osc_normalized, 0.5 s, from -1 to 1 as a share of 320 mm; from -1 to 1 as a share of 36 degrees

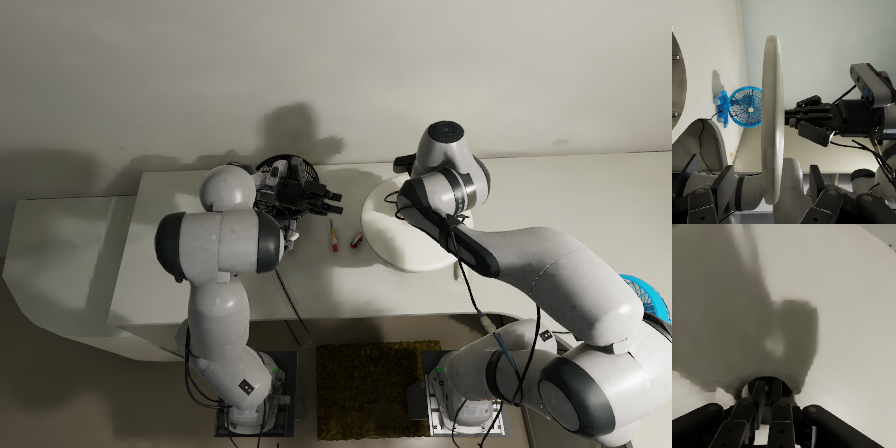R 369 -164 339, 1 -1 -100, 20 -98 1, 11. L 419 45 330, -28 -96 3, 1 3 100, 66. Camera -136 37 1275, 46 2 -89, 0 -100 -2

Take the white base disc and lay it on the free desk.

[-0.015, 0.016, 0.006, -0.001, 0.005, 0.004, -0.01, 0.004, -0.024, -0.004, -0.050, 0.018, -0.025, -0.49]
